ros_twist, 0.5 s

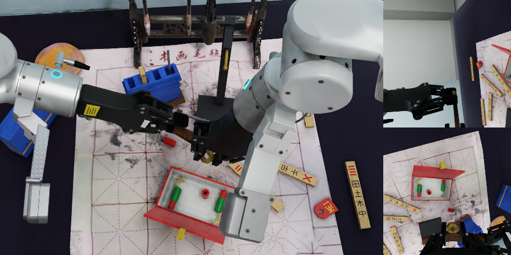R 377 15 239, 3 34 -94, 21 92 33, 20. L 424 57 252, -16 -92 -35, 3 35 -93, 17. Camera 164 52 808, 41 -3 -91, -6 -100 0

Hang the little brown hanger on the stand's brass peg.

right_twist: {linear: {x: 0.001, y: -0.001, z: 0.000}, angular: {x: 0.00, y: 0.00, z: 0.00}}
right_gripper: {position: 0.000}
left_twist: {linear: {x: -0.009, y: -0.010, z: -0.005}, angular: {x: -0.04, y: -0.14, z: 0.36}}
left_gripper: {position: 0.014}
